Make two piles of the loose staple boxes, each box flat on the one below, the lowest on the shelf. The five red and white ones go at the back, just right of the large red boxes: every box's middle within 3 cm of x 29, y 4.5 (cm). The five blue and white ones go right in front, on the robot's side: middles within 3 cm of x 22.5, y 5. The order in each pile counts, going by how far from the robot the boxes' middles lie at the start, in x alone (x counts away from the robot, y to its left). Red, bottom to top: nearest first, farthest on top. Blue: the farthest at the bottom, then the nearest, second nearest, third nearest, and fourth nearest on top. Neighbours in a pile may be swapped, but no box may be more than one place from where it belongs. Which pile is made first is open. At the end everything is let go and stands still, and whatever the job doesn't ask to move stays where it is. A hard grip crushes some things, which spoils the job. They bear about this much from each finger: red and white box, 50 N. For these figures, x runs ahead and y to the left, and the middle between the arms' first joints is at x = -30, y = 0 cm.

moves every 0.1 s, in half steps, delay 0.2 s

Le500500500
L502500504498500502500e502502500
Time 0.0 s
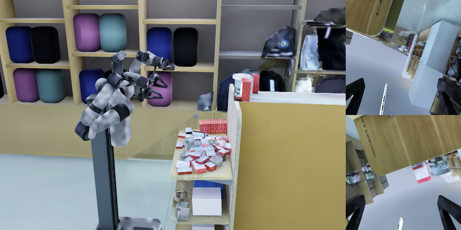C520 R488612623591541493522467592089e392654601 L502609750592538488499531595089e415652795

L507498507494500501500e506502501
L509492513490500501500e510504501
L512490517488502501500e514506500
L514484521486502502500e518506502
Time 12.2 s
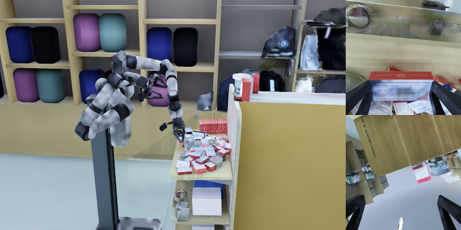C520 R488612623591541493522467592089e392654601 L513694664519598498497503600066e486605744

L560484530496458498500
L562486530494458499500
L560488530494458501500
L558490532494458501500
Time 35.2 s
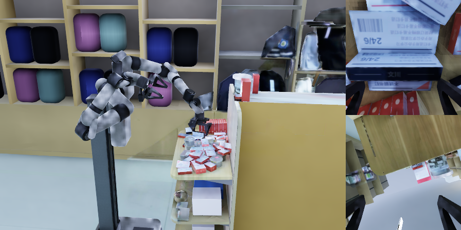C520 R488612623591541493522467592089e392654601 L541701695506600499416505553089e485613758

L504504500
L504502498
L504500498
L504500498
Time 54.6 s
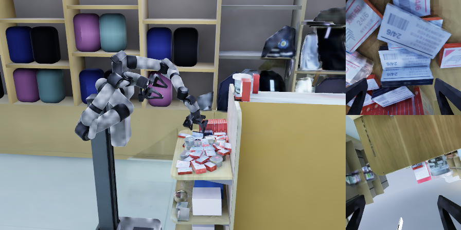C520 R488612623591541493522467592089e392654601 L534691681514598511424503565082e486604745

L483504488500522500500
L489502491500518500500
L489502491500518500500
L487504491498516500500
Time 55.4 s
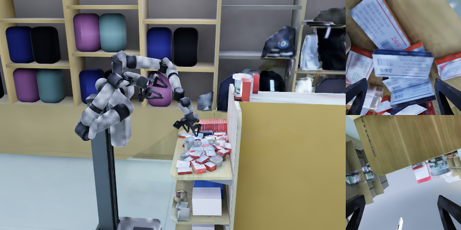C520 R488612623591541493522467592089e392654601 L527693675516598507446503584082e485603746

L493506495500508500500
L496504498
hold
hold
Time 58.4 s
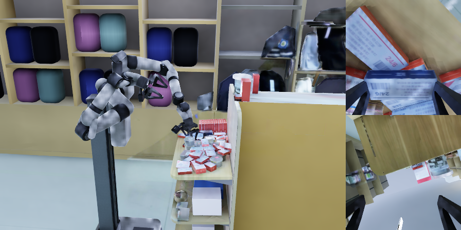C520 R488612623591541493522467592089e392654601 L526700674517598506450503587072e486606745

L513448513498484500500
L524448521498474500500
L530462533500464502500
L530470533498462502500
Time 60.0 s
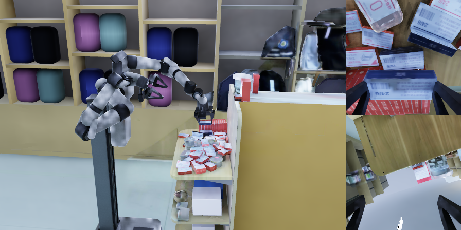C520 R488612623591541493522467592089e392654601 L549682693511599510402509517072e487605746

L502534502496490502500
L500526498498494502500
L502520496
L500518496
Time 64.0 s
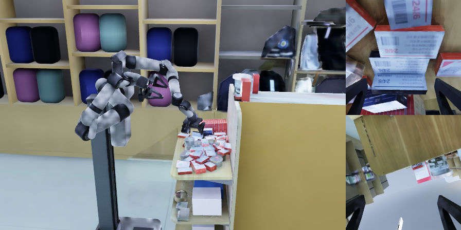C520 R488612623591541493522467592089e392654601 L533695683523594524417506555082e487605737

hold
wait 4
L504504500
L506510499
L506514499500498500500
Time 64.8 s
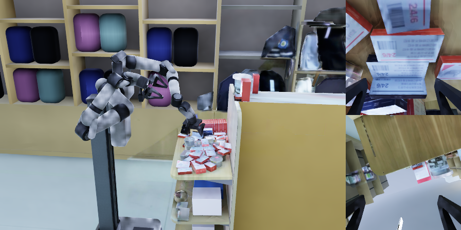C520 R488612623591541493522467592089e392654601 L533696683523594524417506556082e487606737

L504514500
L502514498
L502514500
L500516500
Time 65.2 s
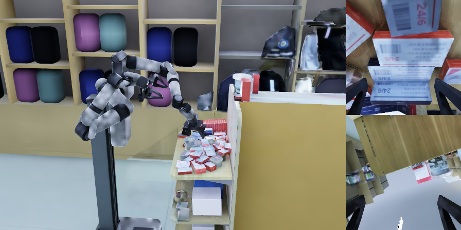C520 R488612623591541493522467592089e392654601 L534698683523594524417506555082e487608736

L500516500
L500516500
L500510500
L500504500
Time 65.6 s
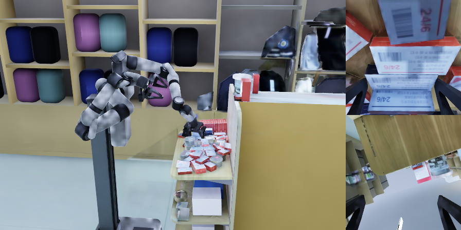C520 R488612623591541493522467592089e392654601 L535701683523594525417506555082e488609736

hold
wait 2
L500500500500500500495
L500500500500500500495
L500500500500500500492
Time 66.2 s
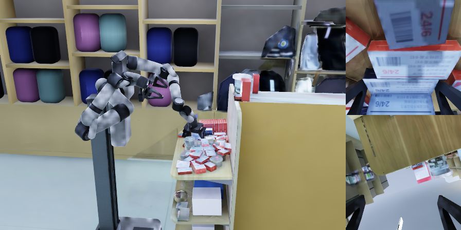C520 R488612623591541493522467592089e392654601 L535702683523594525417506555080e488610735

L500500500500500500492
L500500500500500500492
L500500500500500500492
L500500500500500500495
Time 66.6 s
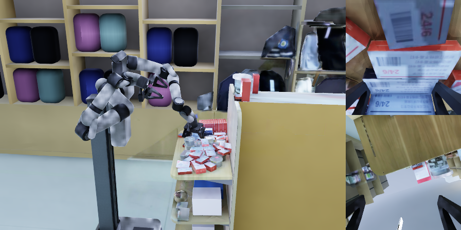C520 R488612623591541493522467592089e392654601 L535702683523594525417506555072e488610735

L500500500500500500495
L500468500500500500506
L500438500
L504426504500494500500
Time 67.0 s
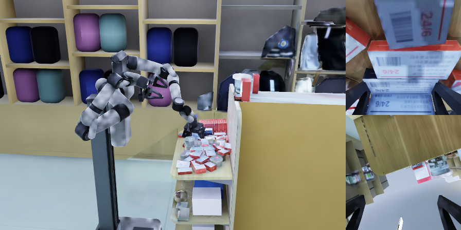C520 R488612623591541493522467592089e392654601 L535701683523594525417506555072e487608736

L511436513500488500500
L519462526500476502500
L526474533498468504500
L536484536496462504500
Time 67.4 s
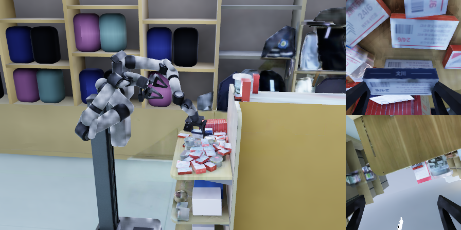C520 R488612623591541493522467592089e392654601 L537690683523594525414508551072e486603736

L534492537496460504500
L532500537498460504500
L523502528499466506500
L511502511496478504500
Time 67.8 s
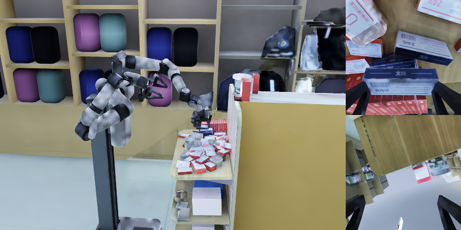C520 R488612623591541493522467592089e392654601 L546687692517594529404509526072e487604736

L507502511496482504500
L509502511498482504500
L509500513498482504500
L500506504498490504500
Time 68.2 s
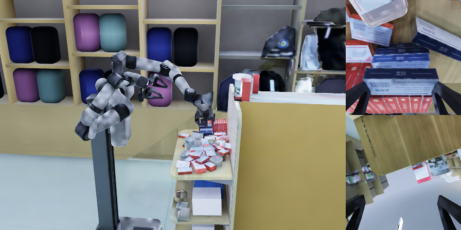C520 R488612623591541493522467592089e392654601 L550687695512595529401509513072e488606734

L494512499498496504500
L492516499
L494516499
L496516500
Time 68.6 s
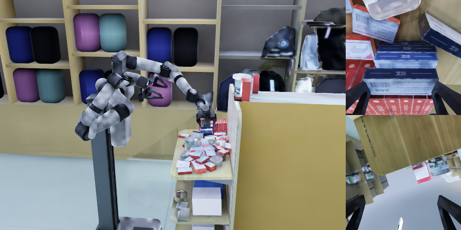C520 R488612623591541493522467592089e392654601 L551689695510595529401508509072e488608733

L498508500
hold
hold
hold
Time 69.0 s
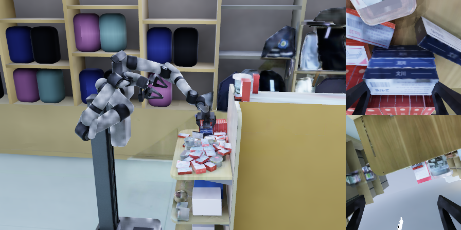C520 R488612623591541493522467592089e392654601 L550691695509595529401506508072e488609733

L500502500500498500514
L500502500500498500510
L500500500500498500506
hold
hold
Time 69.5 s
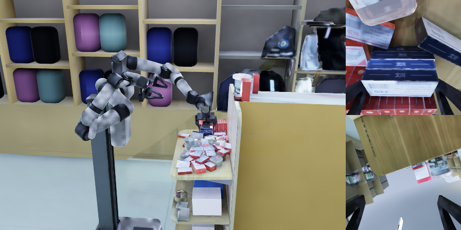C520 R488612623591541493522467592089e392654601 L550691696508595529400506508082e488609733

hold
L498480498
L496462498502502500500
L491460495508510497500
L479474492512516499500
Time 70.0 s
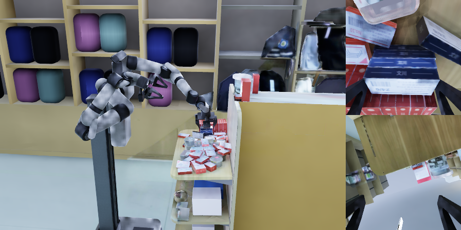C520 R488612623591541493522467592089e392654601 L551688695510595530401508508082e488608733

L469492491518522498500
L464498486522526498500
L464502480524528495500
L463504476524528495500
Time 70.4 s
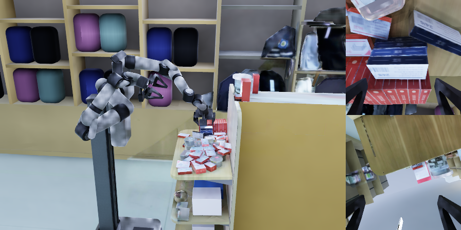C520 R488612623591541493522467592089e392654601 L547685694518591538403510522082e486603731

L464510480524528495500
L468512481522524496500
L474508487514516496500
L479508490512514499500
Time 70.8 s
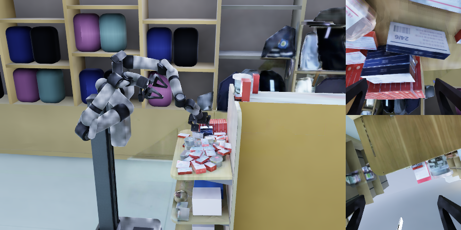C520 R488612623591541493522467592089e392654601 L541687690530583547409509541082e485601725

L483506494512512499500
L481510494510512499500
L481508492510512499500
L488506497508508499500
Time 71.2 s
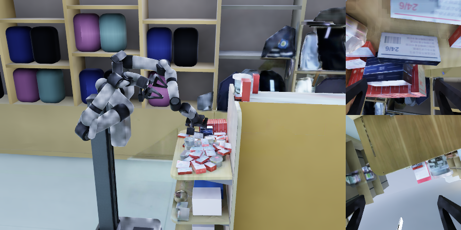C520 R488612623591541493522467592089e392654601 L539688687536579550413508549082e484601722

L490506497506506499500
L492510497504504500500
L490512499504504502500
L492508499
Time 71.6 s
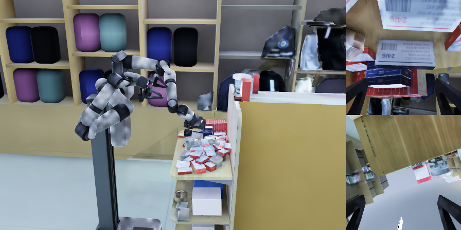C520 R488612623591541493522467592089e392654601 L537689687539577551416507553082e483601720

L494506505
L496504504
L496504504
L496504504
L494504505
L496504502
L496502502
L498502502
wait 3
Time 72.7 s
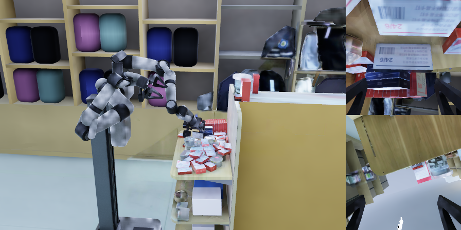C520 R488612623591541493522467592089e392654601 L537690686539576551416507554082e484602720

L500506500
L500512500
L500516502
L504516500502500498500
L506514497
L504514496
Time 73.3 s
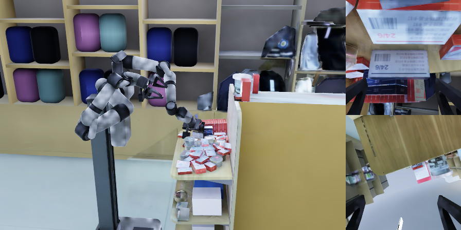C520 R488612623591541493522467592089e392654601 L536693687539576552416505555082e484604719

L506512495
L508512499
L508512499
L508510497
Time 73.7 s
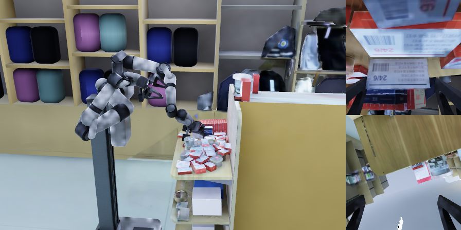C520 R488612623591541493522467592089e392654601 L536696687538576553416504554082e484606718

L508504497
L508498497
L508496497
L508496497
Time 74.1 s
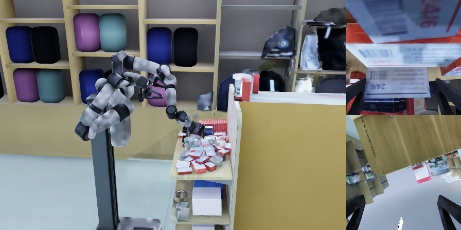C520 R488612623591541493522467592089e392654601 L536698687538576553416504554082e485608718

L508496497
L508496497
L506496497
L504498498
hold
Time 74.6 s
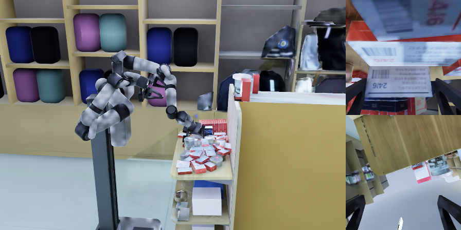C520 R488612623591541493522467592089e392654601 L536698687539576552416505554082e485608718

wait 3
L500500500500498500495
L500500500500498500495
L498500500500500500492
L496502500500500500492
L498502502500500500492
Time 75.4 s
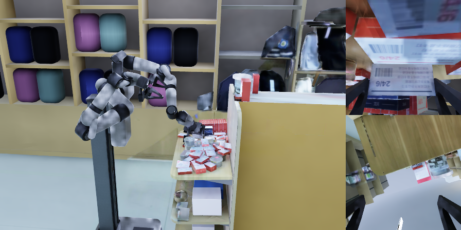C520 R488612623591541493522467592089e392654601 L537697687539576552416506554075e485608718

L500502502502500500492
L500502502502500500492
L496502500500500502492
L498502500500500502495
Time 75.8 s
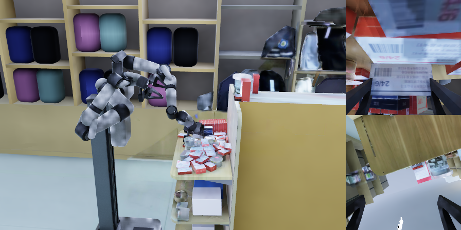C520 R488612623591541493522467592089e392654601 L537697687540575553416506554066e485608718

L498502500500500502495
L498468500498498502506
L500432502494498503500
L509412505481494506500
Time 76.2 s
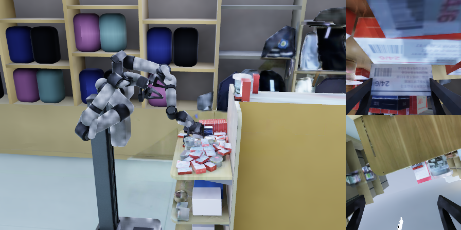C520 R488612623591541493522467592089e392654601 L537697686540575552417506555066e484605720

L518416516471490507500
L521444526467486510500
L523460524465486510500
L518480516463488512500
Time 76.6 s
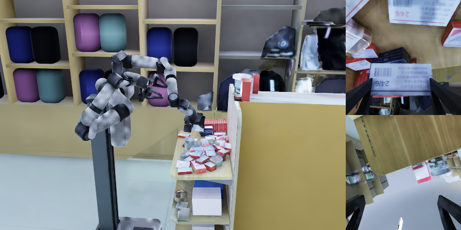C520 R488612623591541493522467592089e392654601 L538682687533586540414510549066e484598730

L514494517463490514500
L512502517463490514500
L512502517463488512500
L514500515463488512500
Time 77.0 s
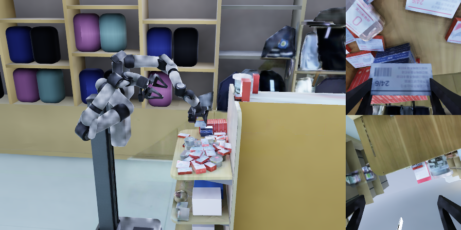C520 R488612623591541493522467592089e392654601 L541679689523596518410514540066e484598745

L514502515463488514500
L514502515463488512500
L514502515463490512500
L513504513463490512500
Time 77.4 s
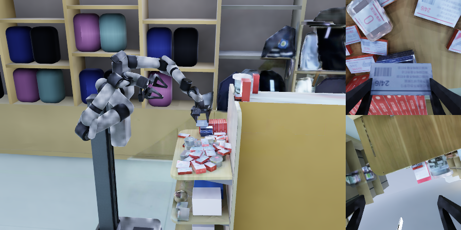C520 R488612623591541493522467592089e392654601 L544679691514599494406515530066e483604757

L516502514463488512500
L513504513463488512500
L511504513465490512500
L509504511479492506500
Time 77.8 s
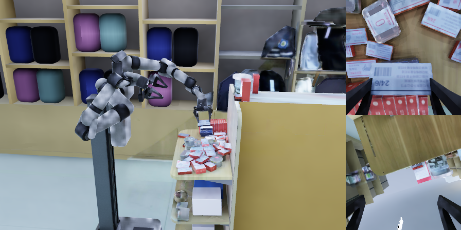C520 R488612623591541493522467592089e392654601 L546680692506595469403513520066e481609766

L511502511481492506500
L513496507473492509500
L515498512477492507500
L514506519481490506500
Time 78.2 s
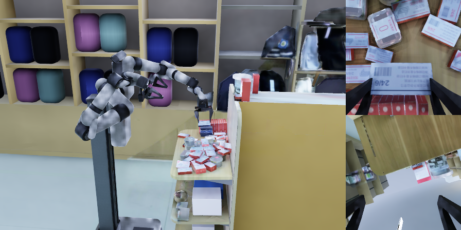C520 R488612623591541493522467592089e392654601 L547680692502588453402510515066e480614771

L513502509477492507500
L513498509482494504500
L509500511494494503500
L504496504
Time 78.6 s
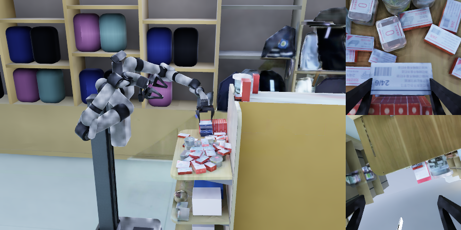C520 R488612623591541493522467592089e392654601 L549682694500582442401507510066e479618774

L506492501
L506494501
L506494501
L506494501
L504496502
